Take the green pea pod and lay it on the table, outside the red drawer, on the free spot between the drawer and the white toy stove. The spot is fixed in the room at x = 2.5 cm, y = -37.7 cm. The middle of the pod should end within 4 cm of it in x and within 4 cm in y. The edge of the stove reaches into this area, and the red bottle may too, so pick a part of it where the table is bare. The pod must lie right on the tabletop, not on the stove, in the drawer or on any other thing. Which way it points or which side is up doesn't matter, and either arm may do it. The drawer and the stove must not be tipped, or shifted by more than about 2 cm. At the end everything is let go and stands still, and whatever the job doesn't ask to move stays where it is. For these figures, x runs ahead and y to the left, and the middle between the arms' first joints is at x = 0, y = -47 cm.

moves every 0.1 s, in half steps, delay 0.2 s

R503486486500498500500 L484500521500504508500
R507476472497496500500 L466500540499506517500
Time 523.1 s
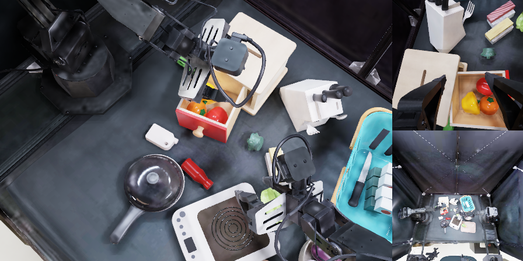C567 R526697306450565558414470459060 L522680351567574496464528411060

R509456462499494501500 L455494560495502524500
R510450455499494501500 L448492567495502527500
R510454455499494501500 L449490563492500527500
R512456454497492500500 L452490560492502527500
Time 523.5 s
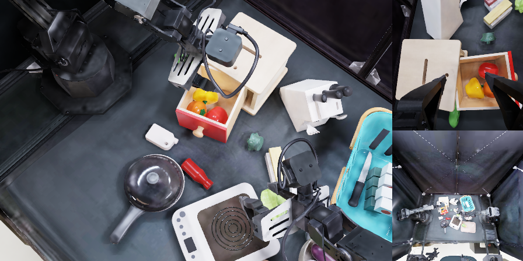C567 R528692299449567554415470458060 L513681361553584493452523415060

R515458454497492500500 L452490560493504525500
R515460454496494501500 L455490558493504522500
R516464453497494500500 L458502555493504522500
R518466448497492500500 L458520558496506525500
